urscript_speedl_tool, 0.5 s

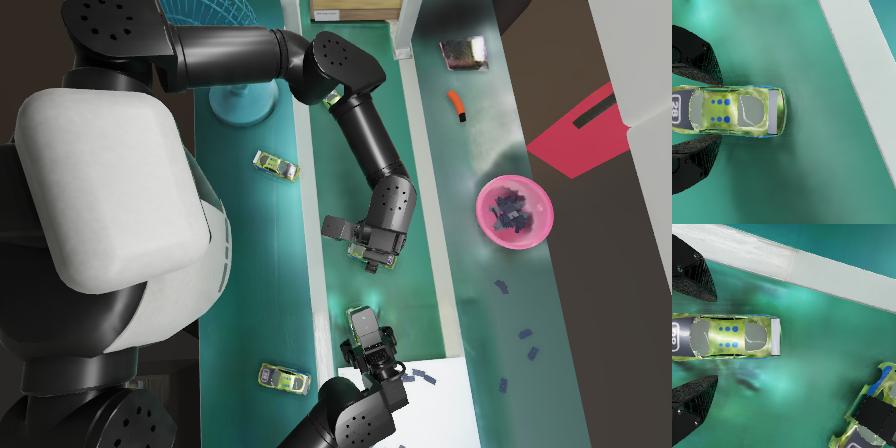R 72 924 -88, -8 97 24, 94 0 33, 74. L 105 926 119, 5 100 -1, 29 0 96, 51. Camera 948, 0 98 21, 100 0 0

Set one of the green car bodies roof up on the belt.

speedl(in_tool([-0.005, 0.000, 0.015, 0.00, -0.01, 0.00]), a=5) # right
rq_move(78) # right
speedl(in_tool([0.002, 0.000, 0.013, 0.00, 0.00, -0.01]), a=5) # left
rq_move(119) # left
